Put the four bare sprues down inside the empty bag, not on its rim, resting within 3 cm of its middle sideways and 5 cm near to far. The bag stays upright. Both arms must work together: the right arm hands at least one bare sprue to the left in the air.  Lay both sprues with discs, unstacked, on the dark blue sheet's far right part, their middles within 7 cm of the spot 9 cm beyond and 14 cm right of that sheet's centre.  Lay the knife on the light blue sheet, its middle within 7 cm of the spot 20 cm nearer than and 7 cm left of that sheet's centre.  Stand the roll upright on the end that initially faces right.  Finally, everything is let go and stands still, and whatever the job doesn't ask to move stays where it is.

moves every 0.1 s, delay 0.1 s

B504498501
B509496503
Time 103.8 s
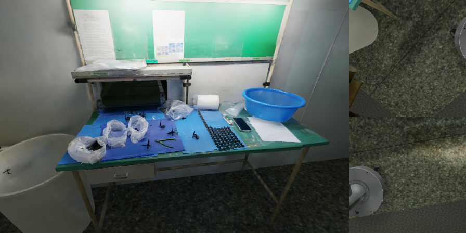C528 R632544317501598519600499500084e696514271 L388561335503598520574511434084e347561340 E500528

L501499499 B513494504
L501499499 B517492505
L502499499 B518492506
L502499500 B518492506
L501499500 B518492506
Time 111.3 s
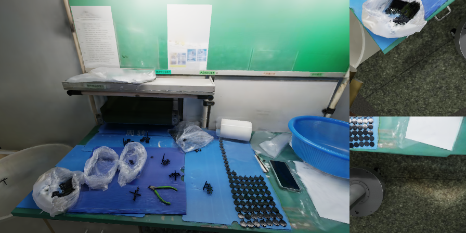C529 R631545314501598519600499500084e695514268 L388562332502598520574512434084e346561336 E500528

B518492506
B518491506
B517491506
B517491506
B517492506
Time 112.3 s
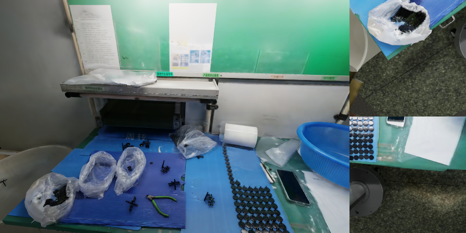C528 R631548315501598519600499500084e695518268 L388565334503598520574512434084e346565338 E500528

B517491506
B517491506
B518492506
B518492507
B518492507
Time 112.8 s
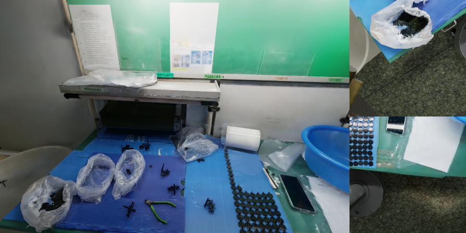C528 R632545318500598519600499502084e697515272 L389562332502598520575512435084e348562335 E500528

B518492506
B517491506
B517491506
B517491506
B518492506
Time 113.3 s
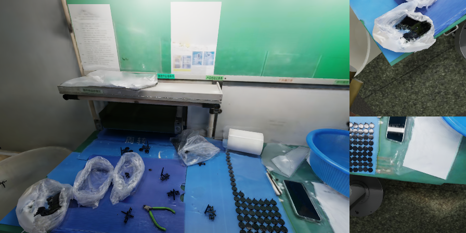C529 R633544318501598519600499501084e697513271 L390561335502598520575512434084e348560338 E500528

B518492507
B518492507
B513493505
B508495503
hold
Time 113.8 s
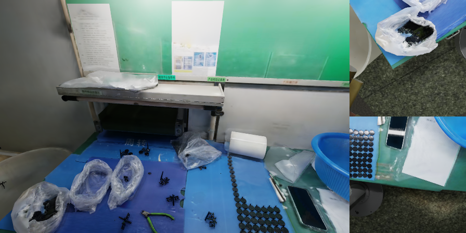C528 R633542316501598519600499500084e697511268 L389558335502598520574512434084e348558339 E500528

hold
hold
hold
hold
E450598
E450598
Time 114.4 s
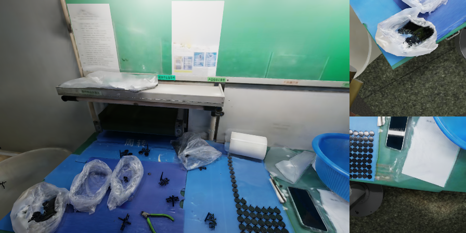C528 R633542316501598519600499500084e697511268 L389558335503598520574512434084e348558339 E499530

E479556
E498513
hold
hold
R500500500500500500460 L500499500500500500460
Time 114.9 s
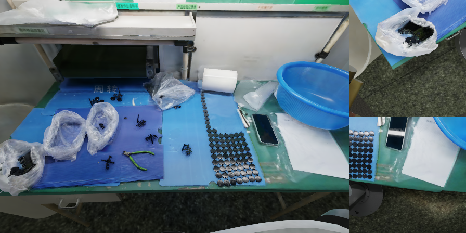C548 R620536335497598519599499517084e691505299 L377553311499598520584512448084e336552307 E490548

R500500500500500500460 L500500500500500500460
R500500500500500500460 L500500500500500500460
R500500500500500500479 L500500500500500500478
R500500500500500500493 L500500499500500500492
hold
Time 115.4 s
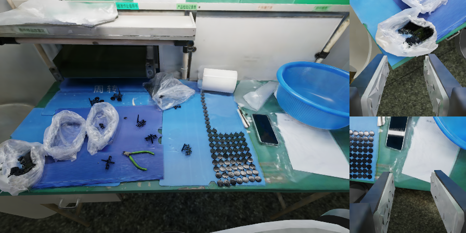C548 R620536335497598519599499517023e691505299 L377553311499598520584512448023e336552308 E490548

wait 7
L504500502499499499500e502500501
L515502506497496498500e507499505
L530505512493491496500e514498510
L545509517490487495500e521498515
L557513522488483495500e528497518
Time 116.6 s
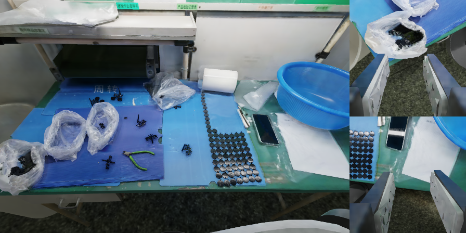C548 R620536335497598519599499517023e691505299 L386554314502599513589504456022e340552310 E490548

L568518526486479496500e534497521
L576526530486474498500e540496522
L581534533488471501500e544496522
L583543535490469503500e548496521
L581551537493468506500e551497519
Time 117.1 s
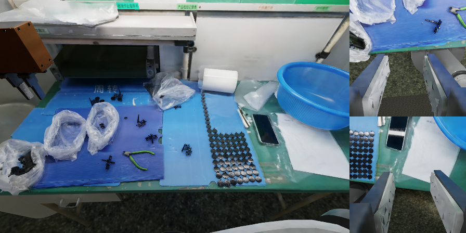C548 R620536335497598519599499517023e691505299 L425568330506599492600495502022e360550321 E490548

L575558538497468508500e554498516
L567563538502468509500e553498513
L557564538505470509500e551499510
L547561537508474509500e549499507
L537555535510477509500e545500504
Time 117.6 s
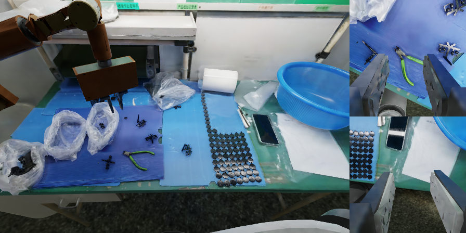C548 R620536335497598519599499517023e691505299 L460600350497600493581506558022e386549328 E490548

L528547532511481507500e539500502
L520537528510486505500e531500500
L513525521508490504500e523500500
L507514512505495502500e514500499
L502505505e505500500
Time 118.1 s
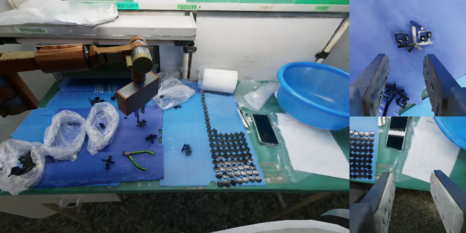C548 R620536335497598519599499517023e691505299 L472620364487599508561502579022e403550329 E490548

hold
hold
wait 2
L495512504e498506499
L485535512500499501500e493519498
L481540513e493522498
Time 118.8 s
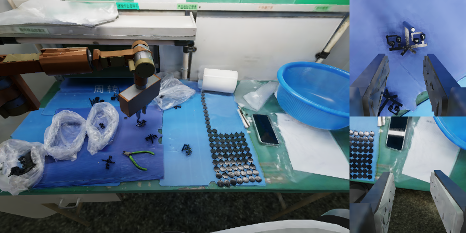C548 R620536335497598519599499517023e691505299 L471624366486599509561501580022e403551329 E490548

L489522506e495512499
L497505501
hold
hold
hold
L500500500499500500478
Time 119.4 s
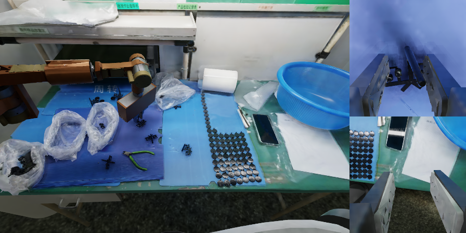C548 R620536335497598519599499517023e691505299 L467633368485599508560502580022e401556328 E490548

L500500500499500500478
hold
hold
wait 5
L500480501e500489501
L500444501e499468503
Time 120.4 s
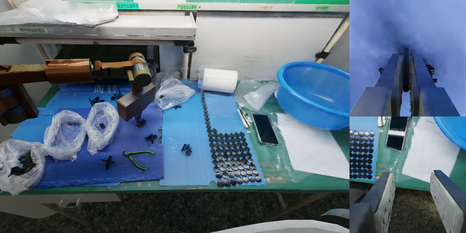C548 R620536335497598519599499517023e691505299 L467631369485599508560503580003e401555328 E490548

L501436501e499463502
L501465501e500480501
L500492500
hold
hold
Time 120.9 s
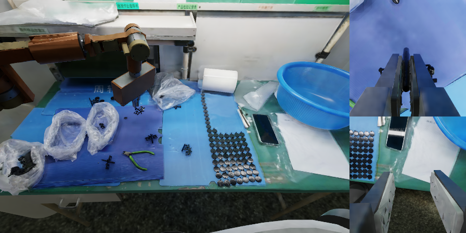C548 R620536335497598519599499517023e691505299 L467613370486599509560502580003e400544329 E490548

hold
L495498502501501500497e495495500
L480492507503501501497e482481500
L459485513504500502497e466464497
L439480515504499502497e451449492
L422480509502497501497e440441484
L411482499500494499497e432439474
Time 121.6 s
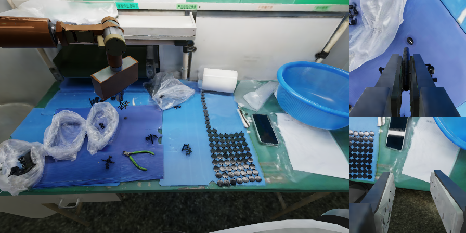C548 R620536335497598519599499517023e691505299 L448608373483598512560500580003e385529326 E490548

L408486488498490496497e430442465
L413491476496488494497e432450458
L425495467495487491497e438461455
L443499464495487489497e446473457
L462501469496489491497e460483465
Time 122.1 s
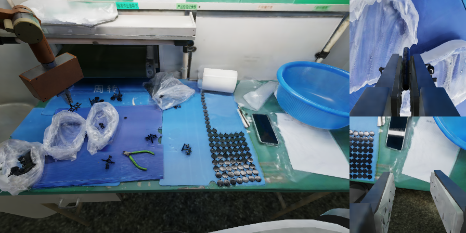C548 R620536335497598519599499517023e691505300 L405605362492600503545501590003e353505309 E490548

L480501480498494494497e477491479
L493500492499498497497e490497491
L498499499
hold
hold
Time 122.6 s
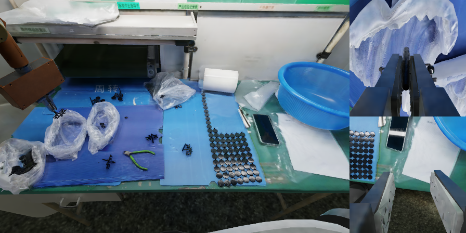C548 R620536335497598519599499517023e691505299 L397605355500600499537501593003e343501301 E490548

hold
L501522502e503508507
L502563503e509526521
L502573499e510532523
L501540496e505518512
L501509498
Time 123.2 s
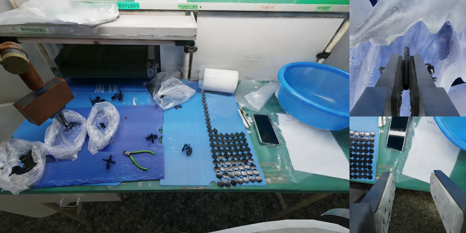C548 R620536335497598519599499517023e691505299 L398625355500600499537501593003e345509306 E490548

hold
hold
hold
L500500500501500500519
L500500500500500500519
L500500500500500500510
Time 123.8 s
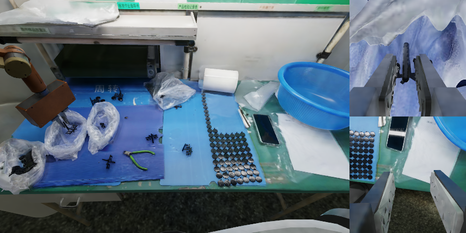C548 R620536335497598519599499517023e691505299 L398626355500600499537501593017e345510307 E490548

hold
hold
hold
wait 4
L500485501e499493496
L500456501e496480488
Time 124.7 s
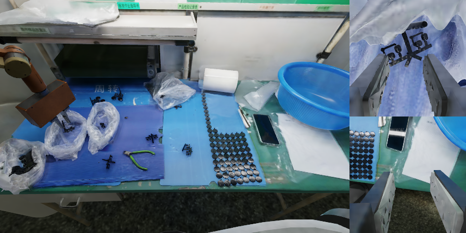C548 R620536335497598519599499517023e691505299 L398625355500600499538501593022e345509306 E490548

L501449501e495477485
L501472501e497488492
L500493500
hold
hold
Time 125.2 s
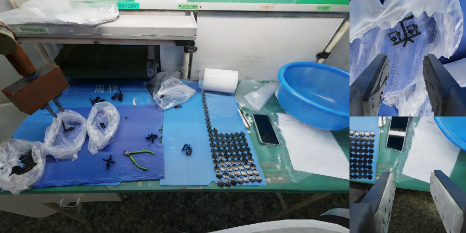C548 R620536335497598519599499517023e691505299 L399611356500600500538500593022e345502303 E490548

hold
L501501503501501501500e503499502
L506501511504505502500e508497504
L512501521509510502500e514494507
L520500530513516503500e520491509
L530498535516521504500e527489512
L541497537518526505500e534487513
L552495534518531505500e539486513
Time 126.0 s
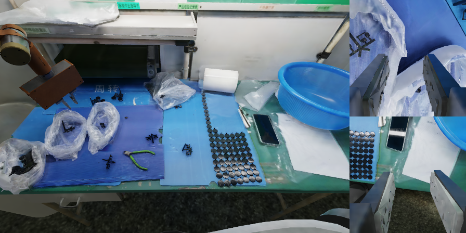C548 R620536335497598519599499517023e691505299 L409611369498597522561484577022e354499307 E490548

L563494527517535504500e542485512
L571495516516538504500e544485510
L577497502514541504500e547485508
L579502486511543504500e548486506
L575508472508543505500e548487504
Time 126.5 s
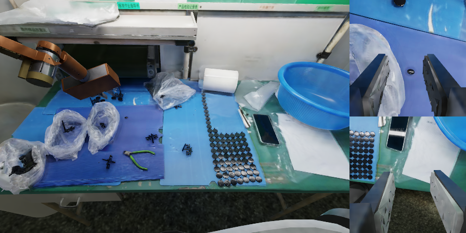C548 R620536335497598519599499517023e691505299 L445609378517587546596474514022e376491312 E490548

L567513459505542505500e546489502
L555517450502540505500e543491499
L541519446500536506500e539492498
L529519448498531506500e534494497
L519517455497525505500e528496497
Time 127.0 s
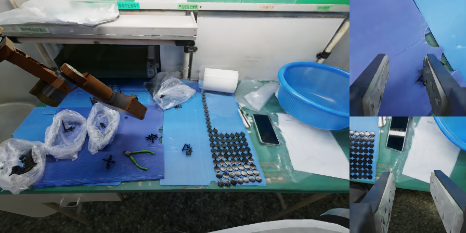C548 R620536335497598519599499517023e691505299 L475616355539587529582482445022e398486312 E490548

L510513466498518504500e520498498
L504508480499510503500e512498498
L501503492500503501500e506499499
hold
hold
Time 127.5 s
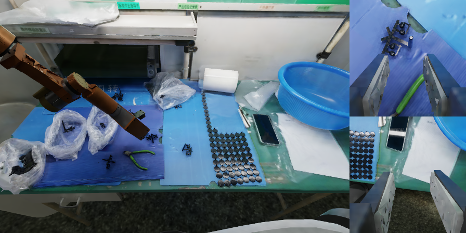C548 R620536335497598519599499517023e691505299 L479621342539590518568485428022e406486312 E490548

hold
hold
L507510504e509509505
L520530509e520529516
L522536507e522534518
L511521501e513519509
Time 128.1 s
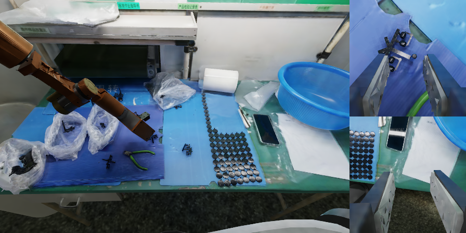C548 R620536335497598519599499517023e691505299 L483628345539590519569485429022e408491315 E490548

L503505500
hold
hold
hold
hold
L500500500500500500478
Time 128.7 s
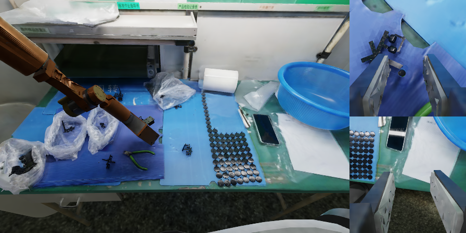C548 R620536335497598519599499517023e691505299 L485632344539590518568485428022e411495317 E490548

L500500500500500500478
hold
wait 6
L500489500e504488493
L500463501e509464477
L500443501e512447464
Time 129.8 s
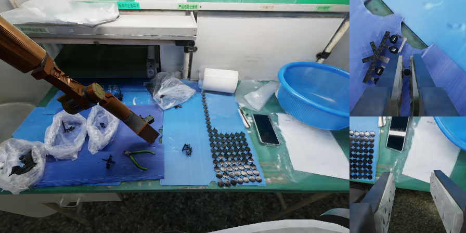C548 R620536335497598519599499517023e691505299 L485628344539590518568485428003e412492315 E490548

L501451501e509456467
L500477501e504481484
L500495501
hold
hold
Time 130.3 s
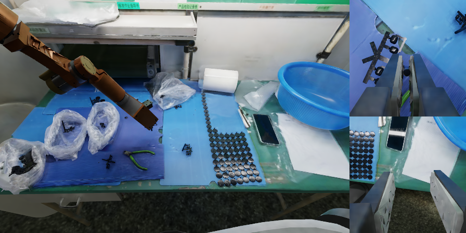C548 R620536335497598519599499517023e691505299 L485612345540590519568485428003e414478305 E490548

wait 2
L500500499500502500497e501500500
L503498498500506500497e498501501
L506495498500511499497e492503504
L507493497501517498497e487505506
L507491496502522497497e482506508
L505490496503526496497e478508509
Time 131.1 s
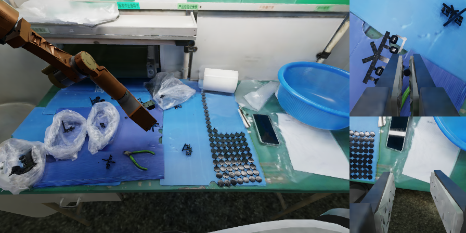C548 R620536335497598519599499517023e691505299 L488611343544589511551485416003e411479307 E490548

L500489496504529496497e475510510
L494488496505532496497e472511510
L487489497506534497497e470513509
L478491499507535497497e468514509
L468492501508535497497e466515508
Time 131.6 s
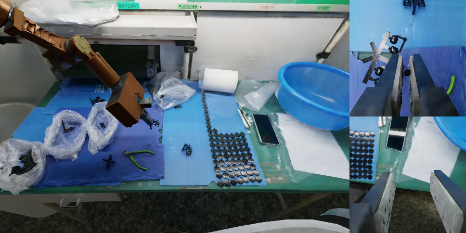C548 R620536335497598519599499517023e691505299 L485605341550586490493492401003e397485311 E490548

L459495503507535498497e464517507
L451497505507535499497e465518506
L443500507507534499497e465518504
L436502508506532500497e465518502
L431504508504530501497e466519501
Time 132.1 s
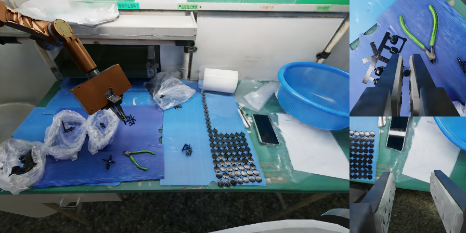C548 R620536335497598519599499517023e691505299 L460603343539587471433506426003e379494314 E490548

L428504507503527502497e467519500
L428504506502525503497e469517498
L429503505500522503497e472516497
L433502502498519503497e475515497
L439502500498516503497e477514496
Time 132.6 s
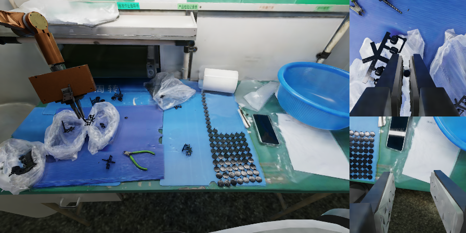C548 R620536335497598519598499517023e691505299 L422605346519590460406504466003e364502314 E490548

L447501499497513502497e481511496
L457500499497510502497e485509497
L469499499498507502497e489506497
L482499499499504501497e493503498
L493500499e497501499
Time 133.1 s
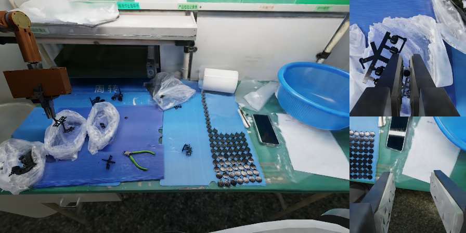C548 R620536335497598519598499517023e691505299 L400605345506588454401500486003e356508312 E490548

hold
hold
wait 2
L500520501e500510504
L498558499e501530512
L496567496e501534512
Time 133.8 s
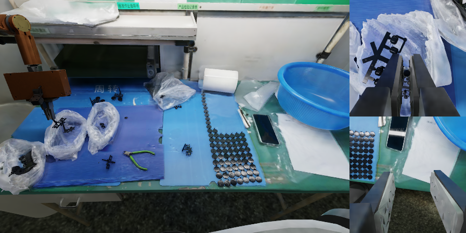C548 R620536335497598519598499517023e691505299 L399611346507589454401500486003e355510313 E490548

L497536495e501518506
L499508498
hold
hold
hold
L501500500500500500519
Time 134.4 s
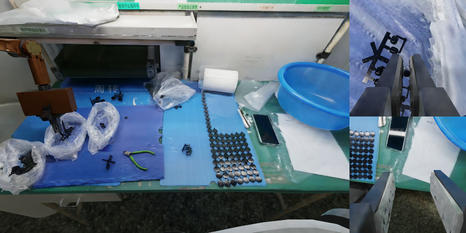C548 R620536335497598519598499517023e691505299 L397625345506588453401499486003e355518316 E490548

L500500500500500500519
L500500500500500500510
hold
hold
hold
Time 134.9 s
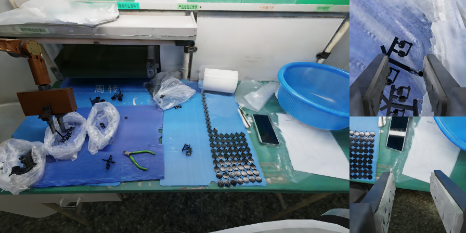C548 R620536335497598519598499517023e691505299 L397625345506588453401499486022e355517315 E490548

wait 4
L500486500e498493497
L500461500e495480491
L500455501e495477490
L500476501e497487494
L500495501
hold
